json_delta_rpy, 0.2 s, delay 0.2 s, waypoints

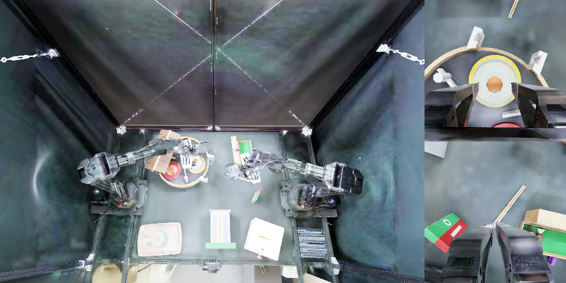R 86 -152 184, -6 20 -98, 94 33 1, 0. L 168 100 168, 3 -35 -93, -100 -8 0, 44. Camera -221 -1 1245, 42 1 -91, 1 -100 0

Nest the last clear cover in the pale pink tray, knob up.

{"right": {"position": {"x": -0.3, "y": 0.1, "z": -0.2}, "rotation": {"roll": -0.5, "pitch": 0.2, "yaw": -0.5}}, "left": {"position": {"x": 0.7, "y": 1.0, "z": -13.5}, "rotation": {"roll": 0.5, "pitch": 0.4, "yaw": 0.0}, "grip": 0.14}}
